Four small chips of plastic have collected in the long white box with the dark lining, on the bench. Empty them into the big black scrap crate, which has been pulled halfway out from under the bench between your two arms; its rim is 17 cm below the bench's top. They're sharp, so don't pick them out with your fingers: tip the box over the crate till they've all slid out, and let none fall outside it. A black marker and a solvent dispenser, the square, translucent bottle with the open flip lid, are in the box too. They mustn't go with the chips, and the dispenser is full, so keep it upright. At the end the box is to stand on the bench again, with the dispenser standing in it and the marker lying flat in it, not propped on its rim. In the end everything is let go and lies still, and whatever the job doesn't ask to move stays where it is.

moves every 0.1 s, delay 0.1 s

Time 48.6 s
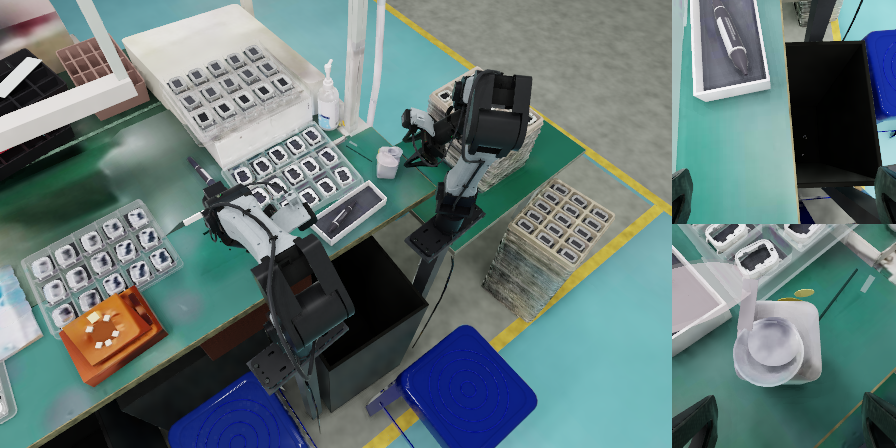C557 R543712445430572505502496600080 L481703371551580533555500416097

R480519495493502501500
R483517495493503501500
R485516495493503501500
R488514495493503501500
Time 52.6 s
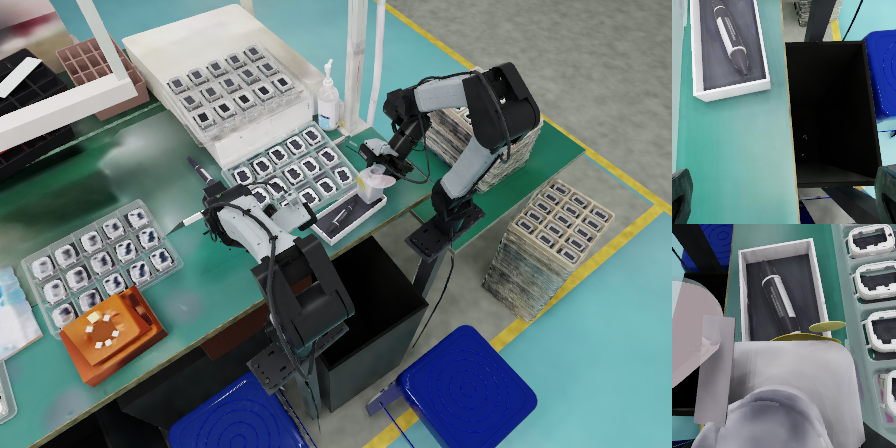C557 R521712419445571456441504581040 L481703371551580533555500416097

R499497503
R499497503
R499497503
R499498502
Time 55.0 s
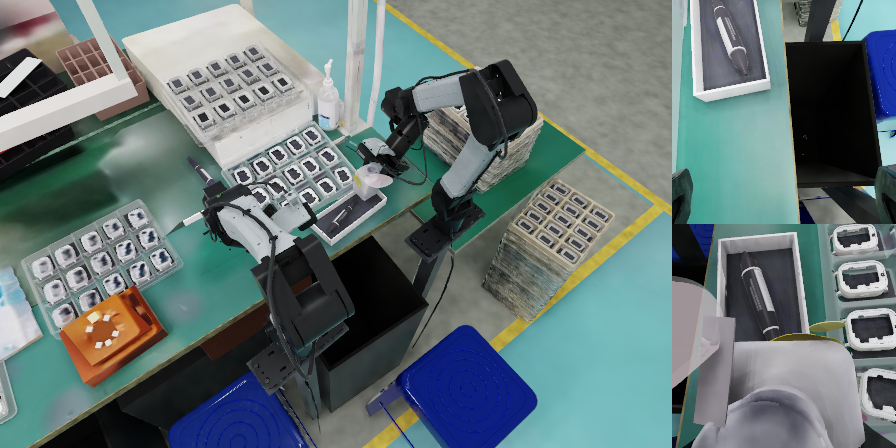C557 R519714422443572460440497580039 L481703371551580533555500416098

R509518488495500497490
R511517487495499495490
R512516486494499494490
R512516486495499493490
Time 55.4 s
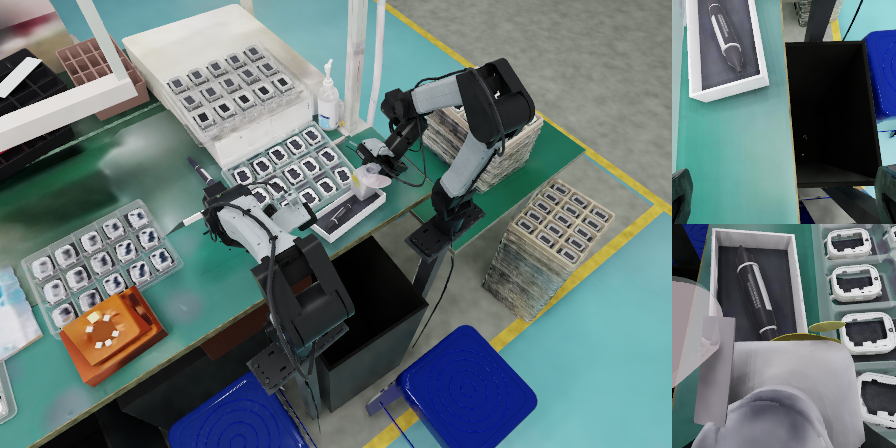C557 R518715423440570461440494580039 L481703371551580533555500416098

R512516486495500493490
R512516487495500493490
R512516487495500493490
R512516487495500493490
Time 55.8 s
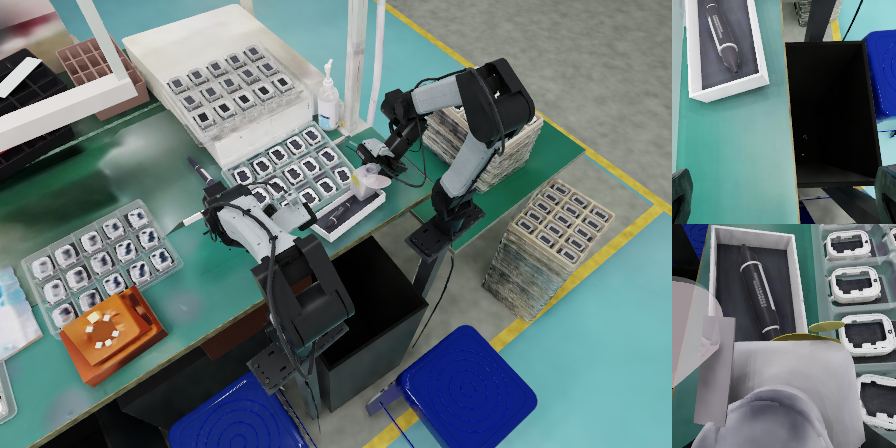C557 R517715423440569461440493580039 L481703371551580533555500416098

R512516487495500493490
R513515487495500492490
R513515487495500492490
R513515487495500492490
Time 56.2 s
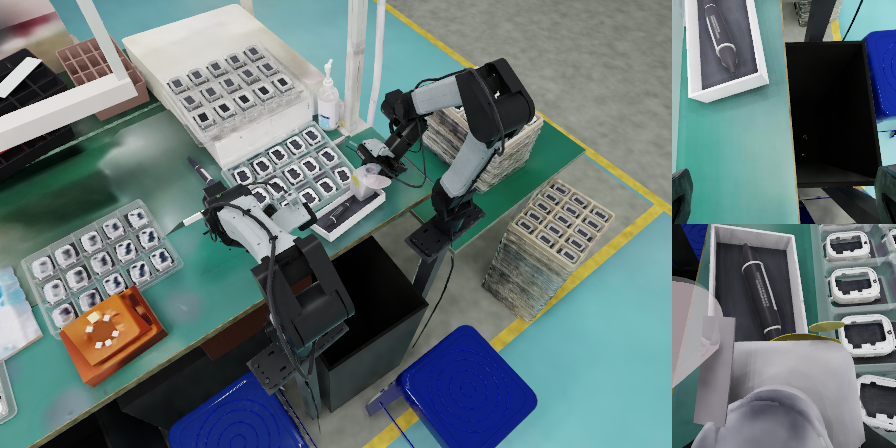C557 R517715423439569461440493580039 L481703371551580533555500416098

R512514489495500492490
R505505495498500496490
R502502498
R502502498
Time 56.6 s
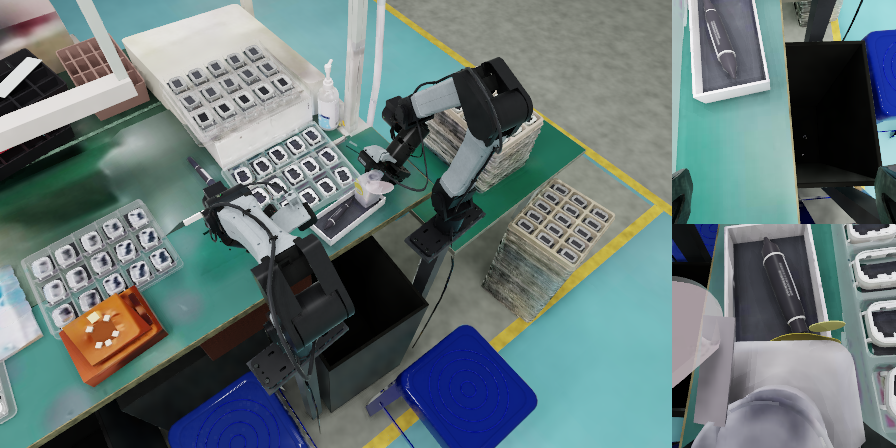C557 R520719420443571458440500580039 L481703371551580533555500416098

R502502499
R502502499
R502501499
R502501499
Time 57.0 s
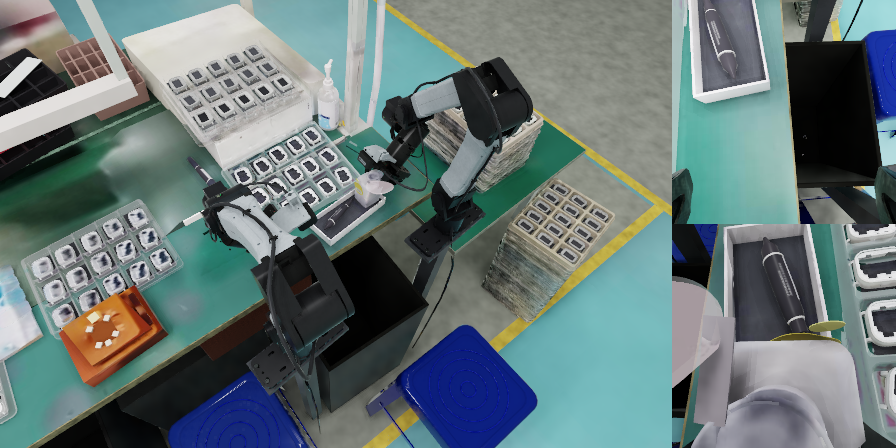C557 R520719420443571458441500580039 L481703371551580533555500416098

hold
hold
hold
R501501499500499500529
R501501500500499500529
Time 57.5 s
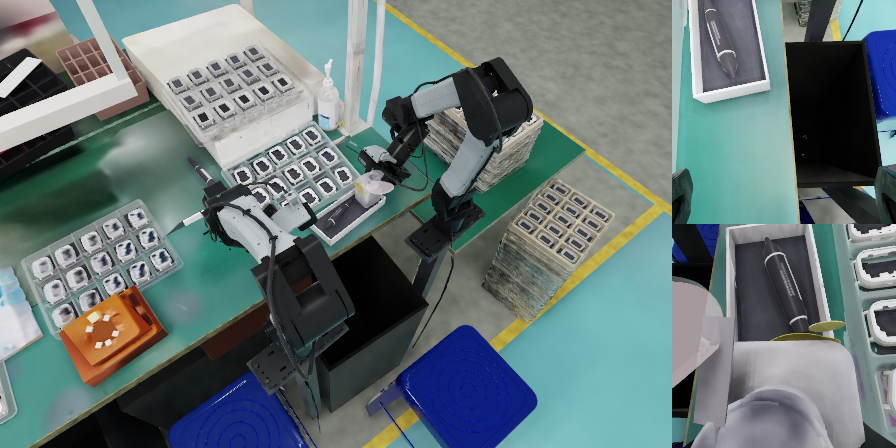C557 R520719420444571458441501580041 L481703371551580533555500416098

R500500500500499500525
R494495503501500504500
R493494504501500505500
R493494504501500505500
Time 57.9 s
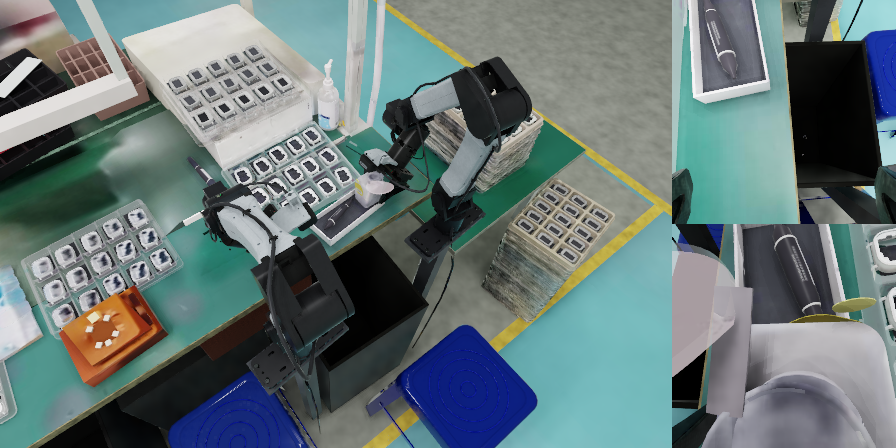C557 R522721419447573457440504580068 L481703371551580533555500416098

R493494503501500505500
R501487508501500504512
R509479513501500503512
R515471521503502503506
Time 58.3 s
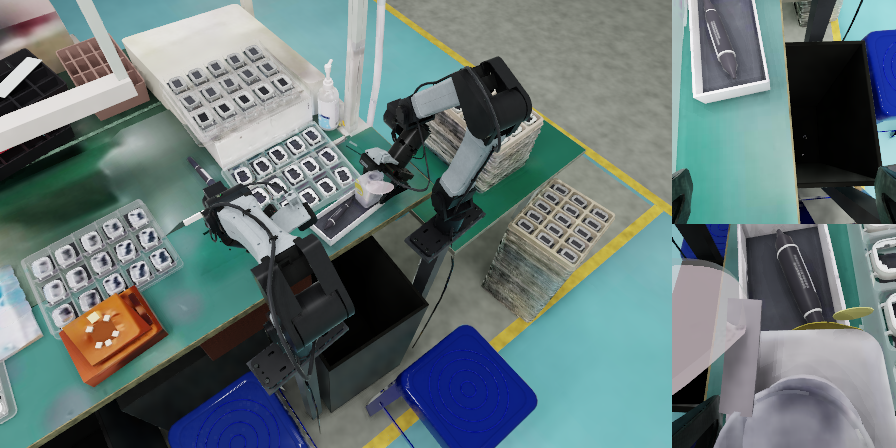C557 R523719418446571455440506580077 L481703371551580533555500416098

R518468526506502503500
R518472525507504503500
R517477523508506502500
R515482518507506500500
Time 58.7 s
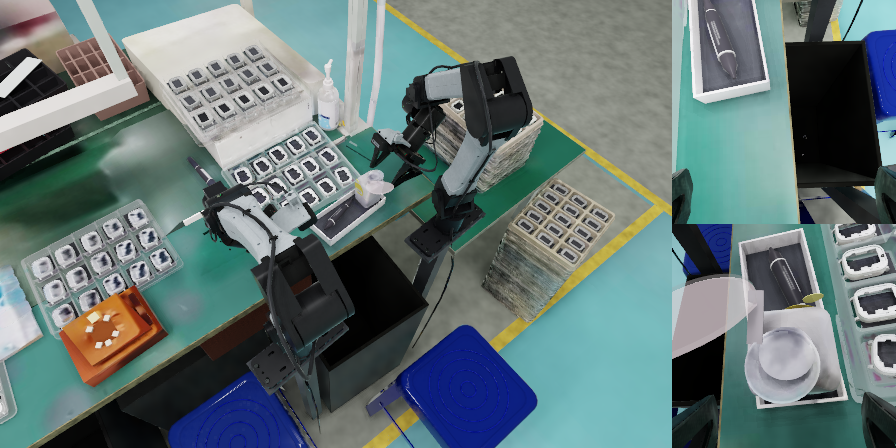C557 R528709424441569458446506584079 L481703371551580533555500416098

R514484515506506499500
R510489511505504499500
R506494508504501498500
R504497505503500498500
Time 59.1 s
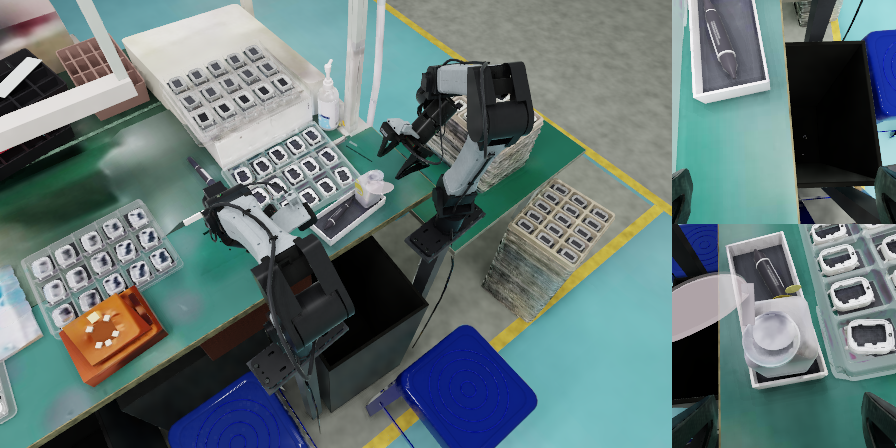C557 R531705428438569464452502588079 L481703371551580533555500416098

R503497504503500498500
R503498504
R503498503
R503498503
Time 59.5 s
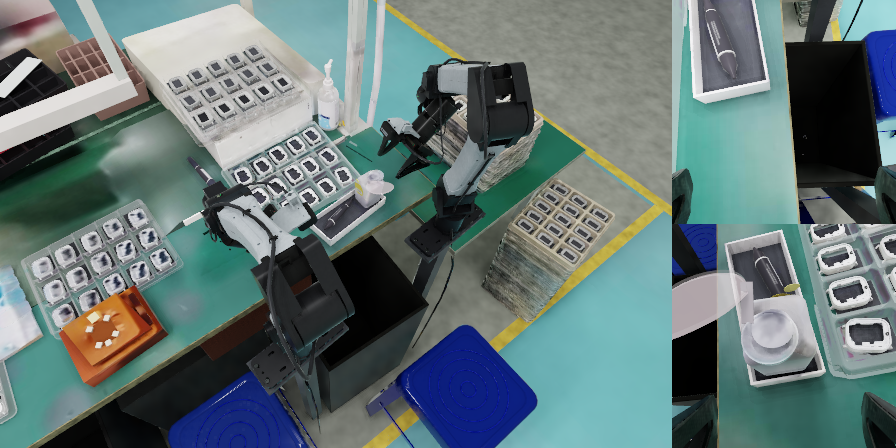C557 R532705428438570465452501588079 L481703371551580533555500416098

R502499502
R501499502
hold
hold
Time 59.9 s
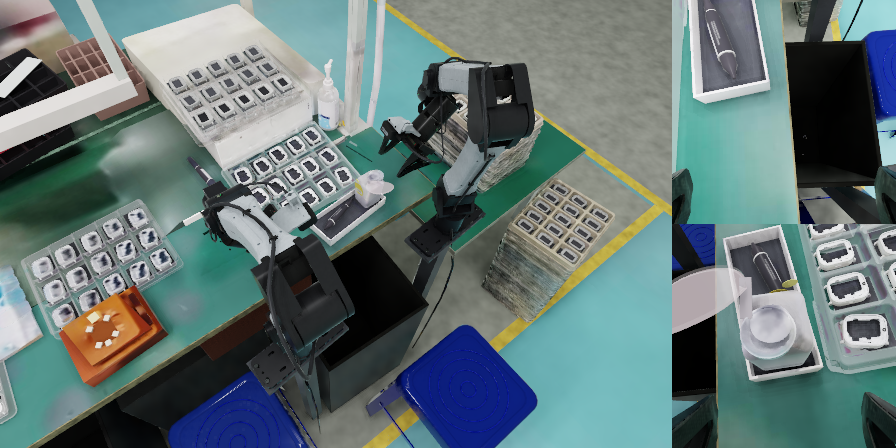C557 R532704429439571466452501587079 L481703371551580533555500416098

hold
hold
hold
hold
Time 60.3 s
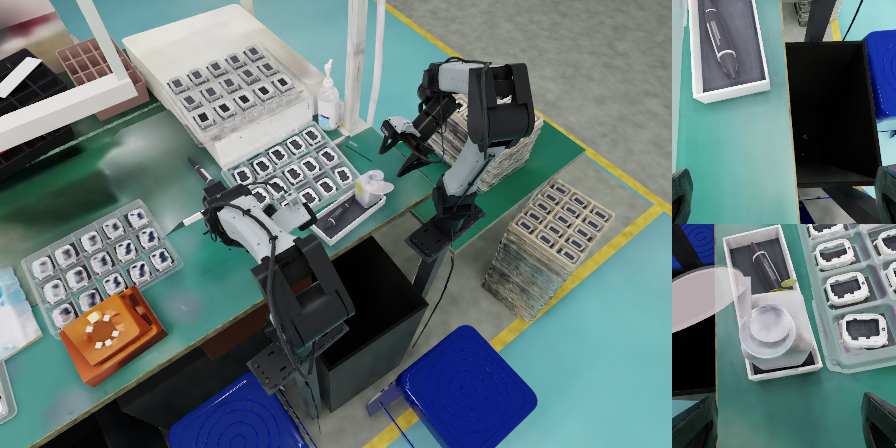C557 R532704429439572466452501588079 L481703371551580533555500416098

hold
hold
hold
hold
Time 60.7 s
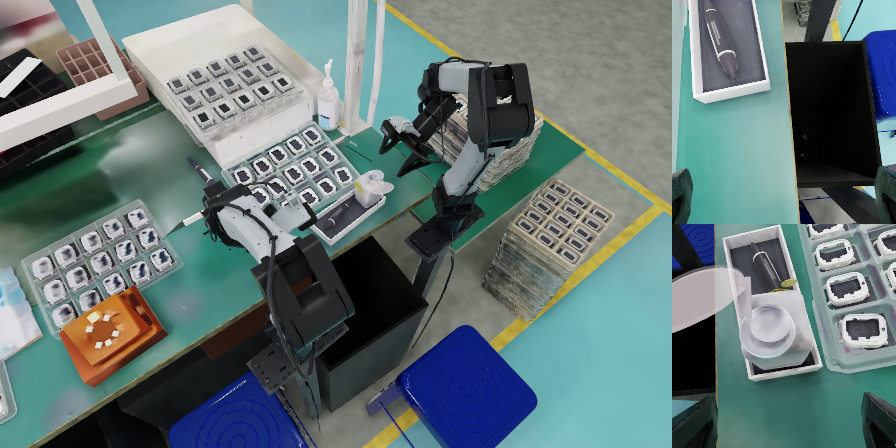C557 R532704429439572466452501588080 L481703371551580533555500416098

hold
hold
hold
hold
